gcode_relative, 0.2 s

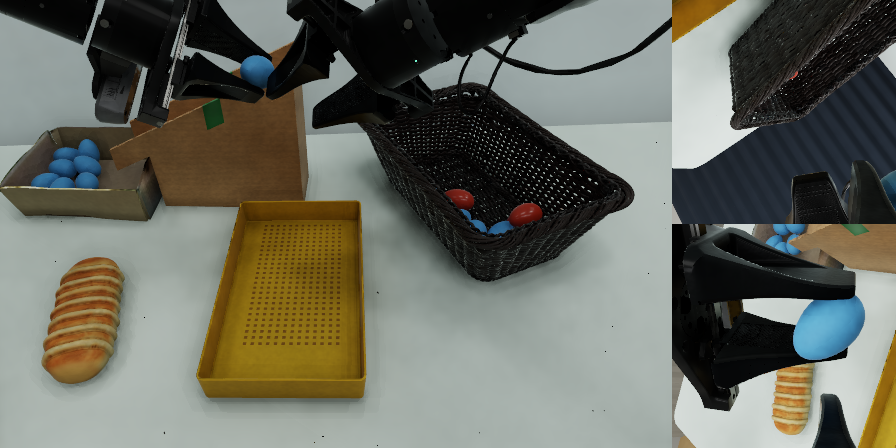R 404 47 224, 28 75 -60, 27 -66 -70, 43. L 444 96 226, 21 -82 -54, 83 -15 54, 27. Camera 29 13 416, 75 2 -66, 1 -100 -2

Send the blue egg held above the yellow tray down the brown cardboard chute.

T1 G91 G1 X11.3 Y-17.7 Z-11.0 A-2.7 B4.2 C-6.6 S43.3
T2 G91 G1 X16.8 Y5.4 Z3.8 A5.0 B-3.4 C-2.7 S0.0
